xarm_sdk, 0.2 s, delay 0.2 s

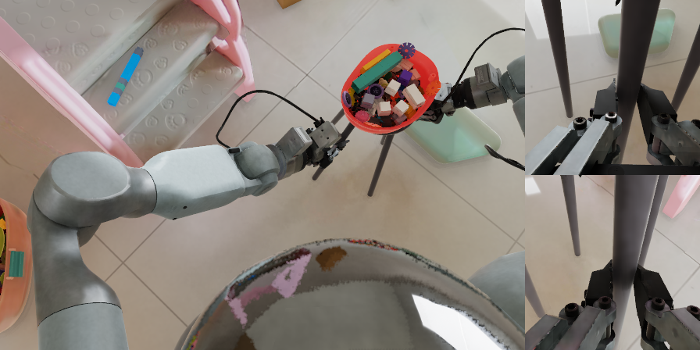R 414 -431 258, 30 74 -60, 94 -32 7, 15. L 398 -306 261, 13 -81 -56, -99 -16 -1, 16. Camera 119 14 1236, 26 -11 -96, -37 -93 0
right.set_servo_cartesian([414.3, -430.8, 257.7, 173.1, -52.9, 76.7])
right.set_gripper_position(134)
left.set_servo_cartesian([397.6, -305.6, 260.9, -179.5, -55.6, -81.4])
left.set_gripper_position(146)

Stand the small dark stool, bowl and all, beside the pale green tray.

right.set_servo_cartesian([415.9, -434.1, 246.2, 173.1, -52.8, 76.3])
right.set_gripper_position(0)
left.set_servo_cartesian([397.7, -309.7, 251.9, -179.7, -56.1, -81.2])
left.set_gripper_position(0)
